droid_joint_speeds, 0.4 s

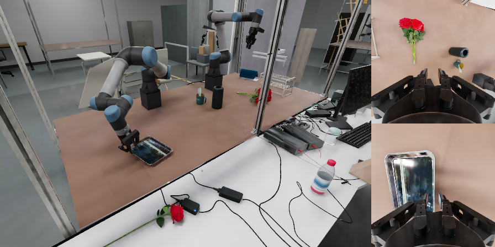R joints -227 -29 57 -105 -82 -60, 640 -837 83, -5 27 -96, 20 -94 -28, 28. L joints -182 -108 108 -91 -106 -4, 368 456 499, 1 -28 -96, 3 -96 28, 28. Camera 1535 -1110 777, -70 51 -51, 59 81 -1

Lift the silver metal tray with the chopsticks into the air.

[0.00, 0.00, 0.00, 0.00, 0.00, 0.00, 0.67, 0.00, 0.00, 0.00, 0.00, 0.00, 0.00, 0.67]
